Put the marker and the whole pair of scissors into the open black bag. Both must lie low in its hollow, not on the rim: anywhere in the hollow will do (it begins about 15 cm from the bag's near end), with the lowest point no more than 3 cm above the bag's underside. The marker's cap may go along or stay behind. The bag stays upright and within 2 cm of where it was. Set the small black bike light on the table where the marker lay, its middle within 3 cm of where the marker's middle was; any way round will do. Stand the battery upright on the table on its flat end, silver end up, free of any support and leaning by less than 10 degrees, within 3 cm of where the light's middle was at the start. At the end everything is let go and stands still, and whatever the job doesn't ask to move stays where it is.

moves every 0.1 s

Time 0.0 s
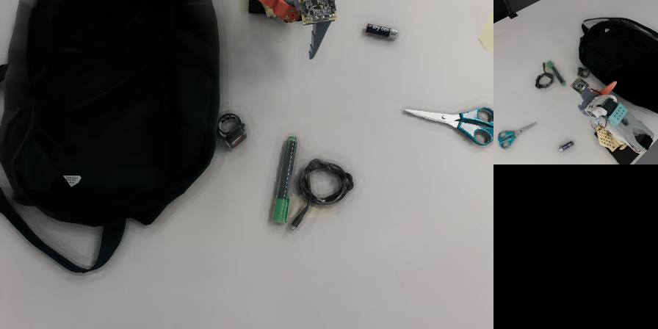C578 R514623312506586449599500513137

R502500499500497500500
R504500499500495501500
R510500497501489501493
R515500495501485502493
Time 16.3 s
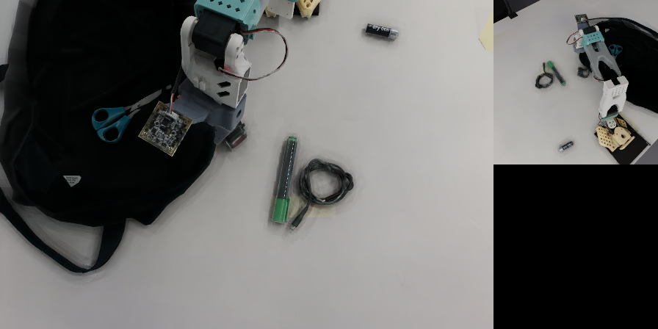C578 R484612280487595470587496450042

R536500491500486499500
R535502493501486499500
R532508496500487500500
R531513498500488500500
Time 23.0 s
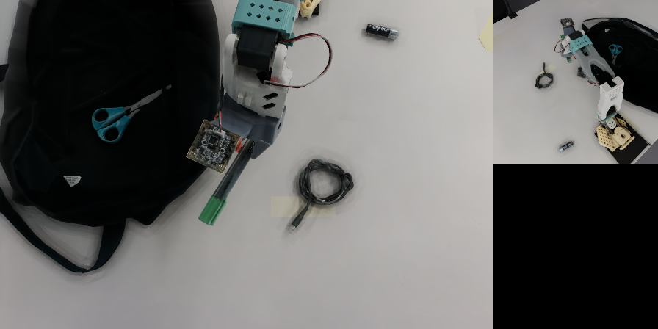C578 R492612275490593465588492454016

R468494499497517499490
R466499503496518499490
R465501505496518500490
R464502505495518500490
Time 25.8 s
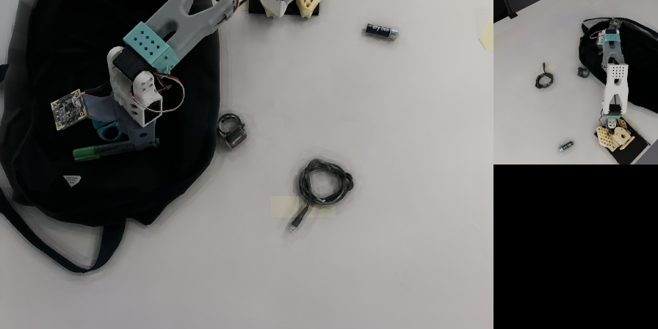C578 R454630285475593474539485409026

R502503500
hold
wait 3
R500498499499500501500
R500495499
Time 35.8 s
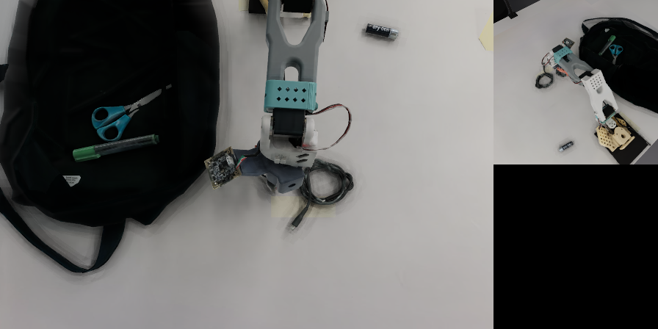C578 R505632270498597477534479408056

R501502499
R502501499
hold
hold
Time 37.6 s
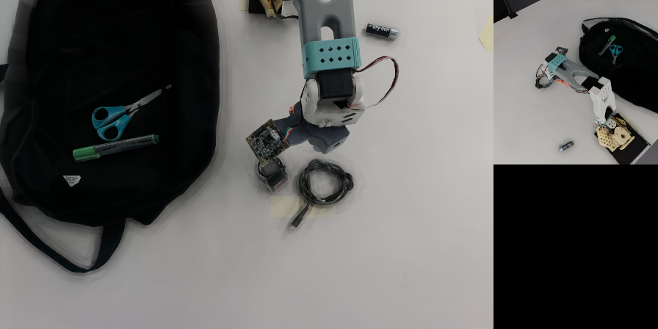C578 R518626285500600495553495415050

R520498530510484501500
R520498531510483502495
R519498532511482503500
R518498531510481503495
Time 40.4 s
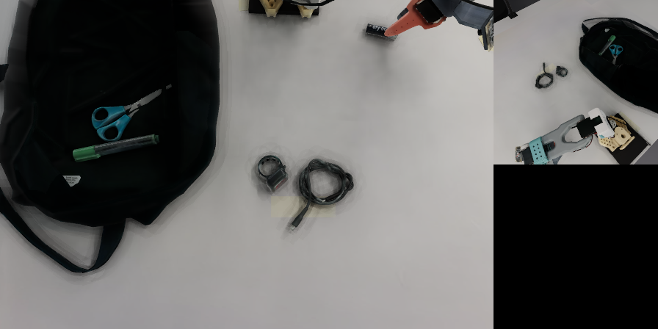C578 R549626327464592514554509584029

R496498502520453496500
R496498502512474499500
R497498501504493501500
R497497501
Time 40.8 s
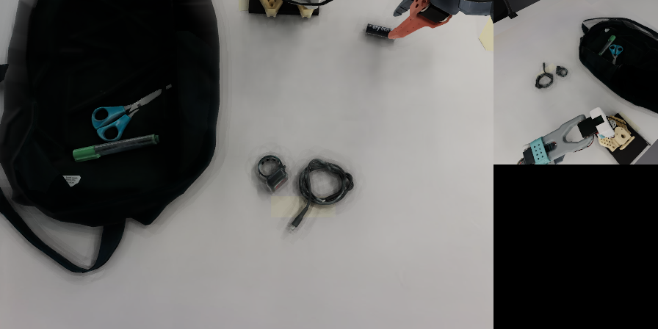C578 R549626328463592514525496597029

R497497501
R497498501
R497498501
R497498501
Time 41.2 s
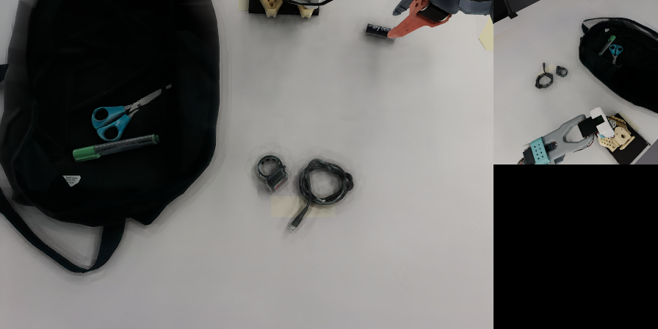C578 R549626328462591514525495597029

hold
hold
hold
hold
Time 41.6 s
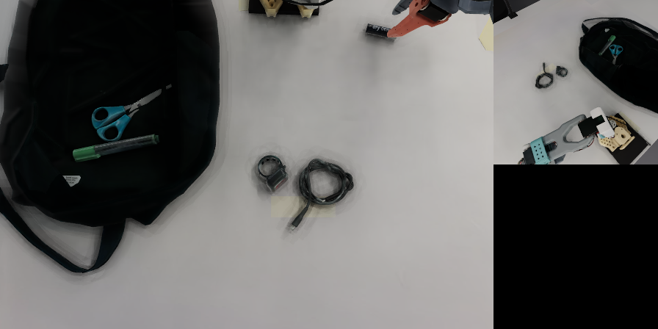C578 R548625328462591514524495597029

R500502500500501501500
R500504500
R500509499501501503500
R501514498501501504500
R501516497501502503500
R502516497500502502500
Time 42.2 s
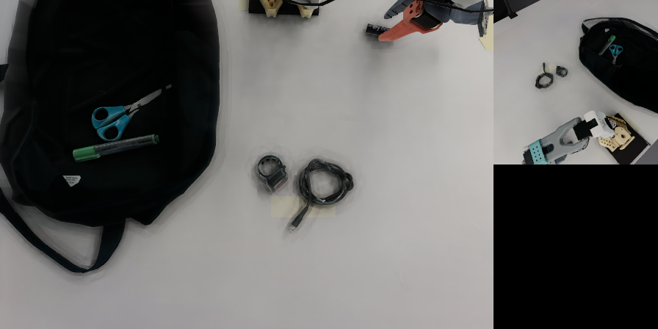C578 R546629328453587517525494597029

R504514496500502499494
R504512496499502498494
R504508496499502497494
R504506496499502497500
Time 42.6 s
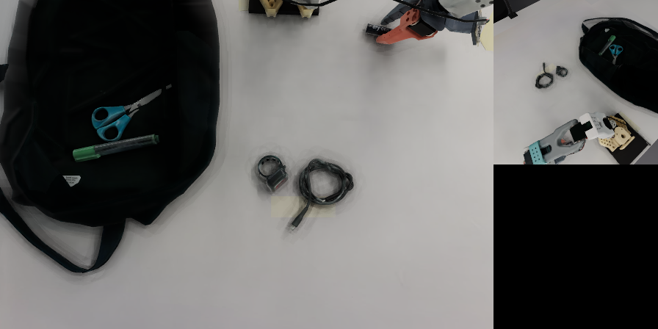C578 R546632328452586518526494596023

R504505496498502497477
R504504496498502497478
R504503497499501497488
R505503497499501497488
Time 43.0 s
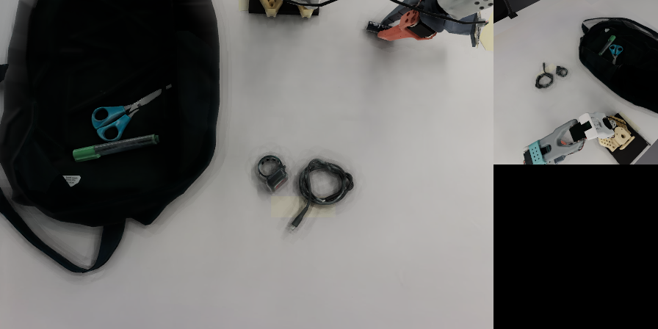C578 R546633328452586518526494596014

R504503497499501497488
R504500497498501496490
R504496497498501496490
R503489498498501496490
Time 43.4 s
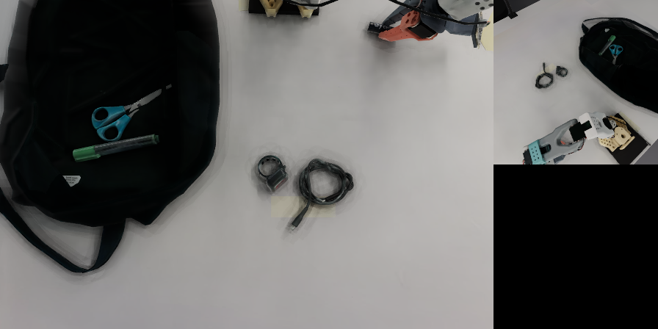C578 R547632327454587518527494596014

R502484499499501496490
R501485499
R498488500
R499492500
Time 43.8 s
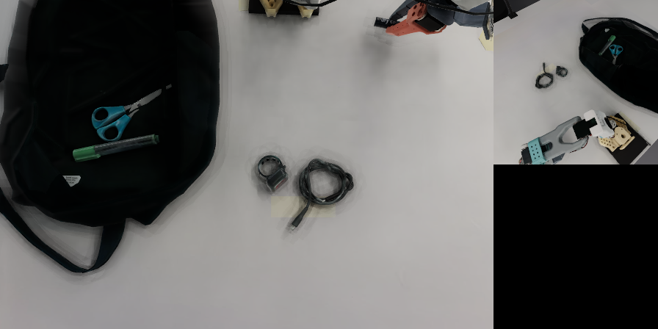C578 R548628327458589517527495596014

R499495500
R498497501
R498498501
R498498501
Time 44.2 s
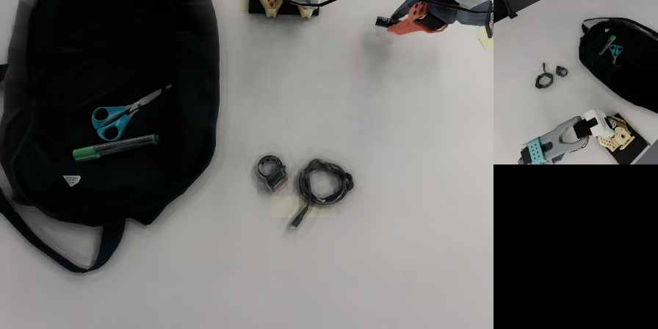C578 R548628327458589517527495596014

R499498500
R498498501
hold
hold
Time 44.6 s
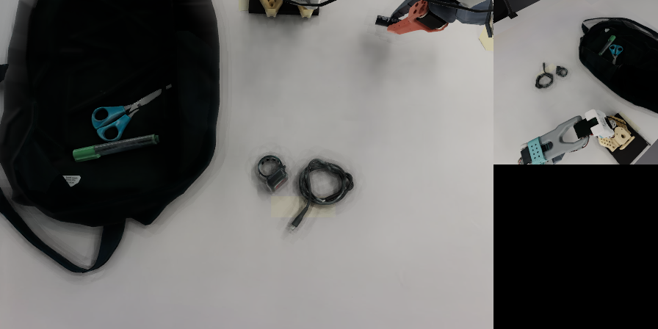C578 R548627327458589517527495596014

hold
hold
R498500499499502498490
R496500497499503497490
R493501494497507493490
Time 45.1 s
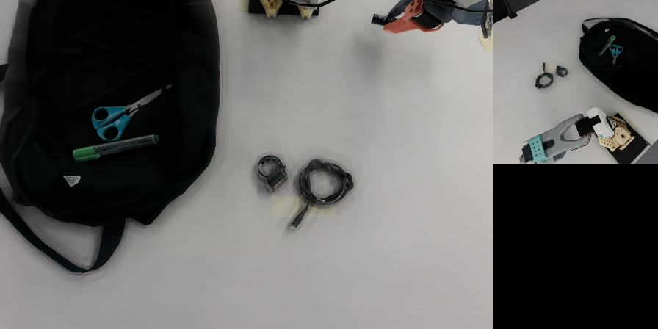C578 R546627327459589518530495595014

R491502491495510489490
R489502488493513487490
R488501487492515486490
R487501487491516487490
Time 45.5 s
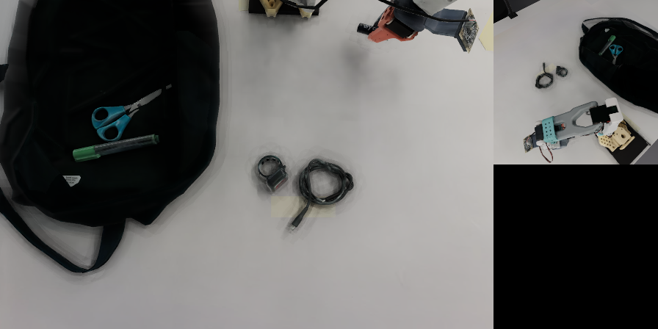C578 R540627323475595517545497589014

R488501487491516488490
R489501487490516488490
R488500487490516489490
R488500487490517490490
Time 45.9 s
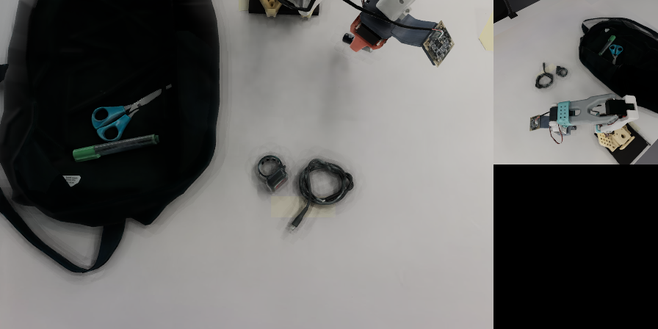C578 R534627319490599510564499577014

R489501487489517490490
R489501487488516491490
R488500486488516491490
R487500486488517492490
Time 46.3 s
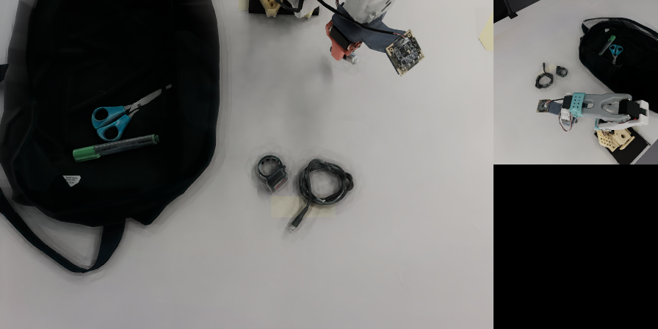C578 R528627314501600498579500561014

R487499486487517493490
R487499486487517493490
R487499485487517494490
R486500485486517495490
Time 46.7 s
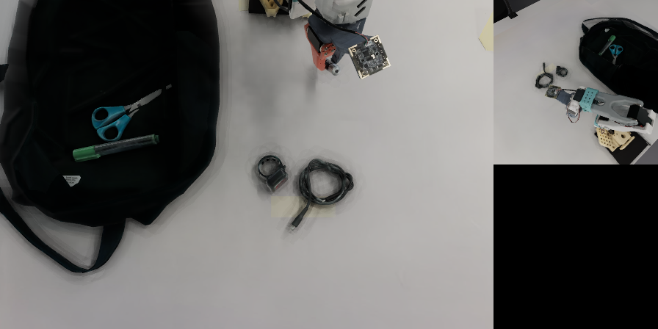C578 R522627310507598483591501541014

R486499485486516495490
R485499486485516496490
R484498485485516496490
R483498485485516497490
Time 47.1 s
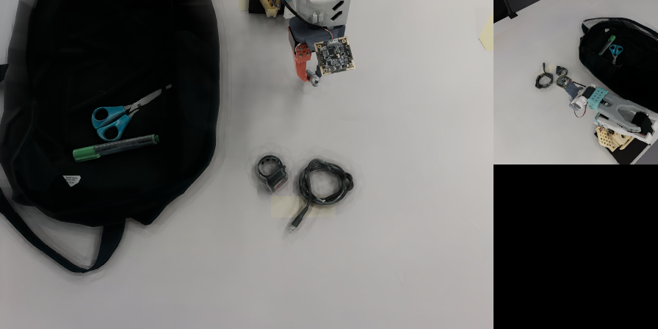C578 R516627305505593465598502519014

R483498484484515498490
R482499484484515498490
R481498484484515499490
R480498485484514500490
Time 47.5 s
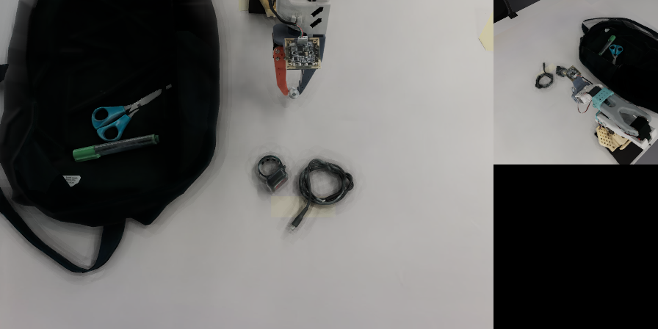C578 R509626300498584446600502499014

R480497485483513501490
R479498485483513501490
R478499485483513501490
R478500486484512502490
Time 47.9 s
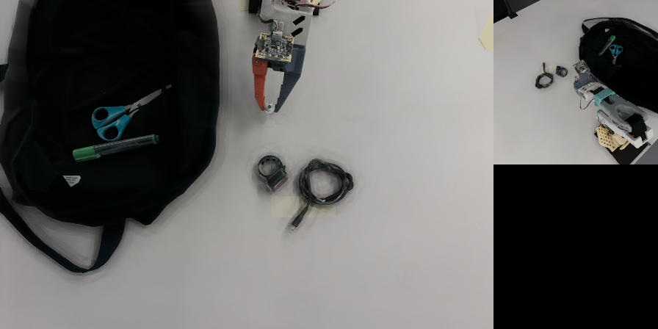C578 R500625293485568428598501481014

R479500488486510502490
R487501493491507501490
R489501494492505501490
R488499492490505502490
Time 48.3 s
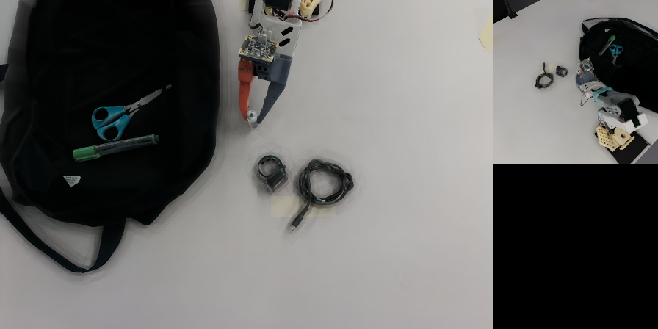C578 R494626290477558422596501472014

R488500493492505502490
R492500495494503501490
R494499494493502502490
R494500494493502502490
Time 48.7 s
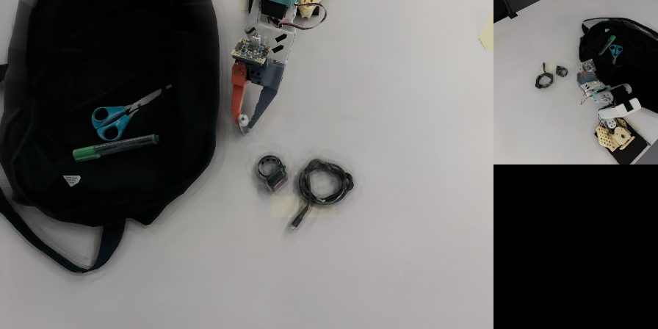C578 R492627289472553420595501468014

R494501495494502501490
R496502496494502501490
R498503497495501501490
R499502498496500501490
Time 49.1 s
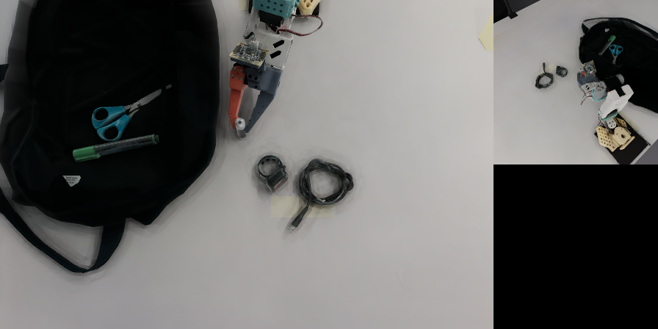C578 R491629288471549418594500467014

R499500498496500501490
R499500499498500500516
R499499499499500500516
R499499500499500500514
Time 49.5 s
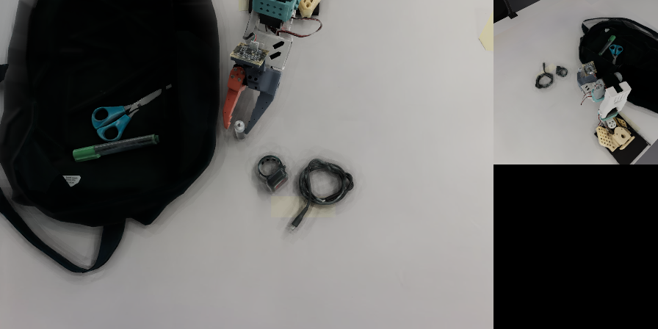C578 R490629288470547417594500467026

hold
hold
hold
hold
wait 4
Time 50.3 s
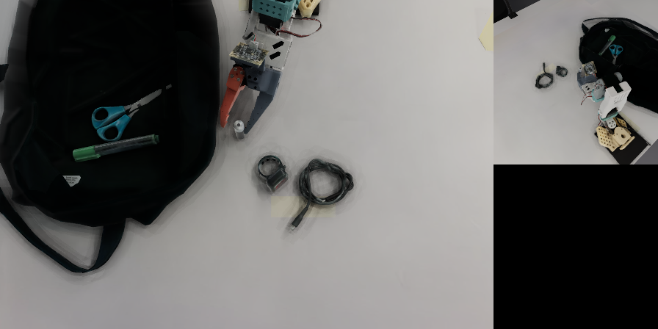C578 R490629288470547417594500466028

hold
R501499500
R502499500
R504494501502499499500
R506490503505498498500
R506483506510498497500
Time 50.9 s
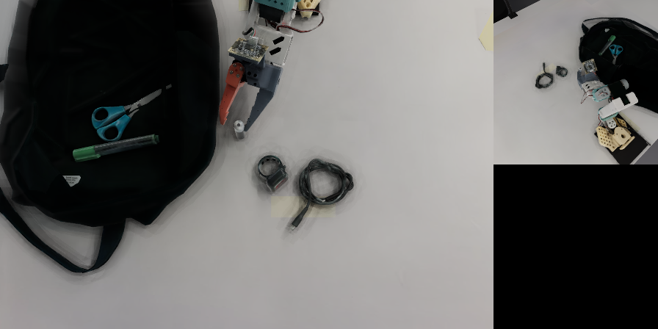C578 R490625288471550419594500466028

R506477507512498496500
R507472508512498496500
R507468509513498496500
R506471507510498497500
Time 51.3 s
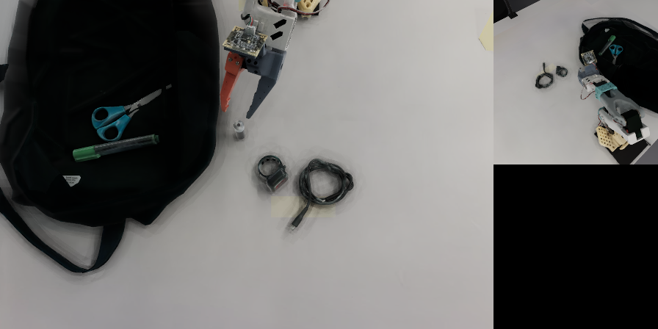C578 R492619291474564428594500466028

R506477506507498498500
R504488503503498499500
R503498501
R503501501
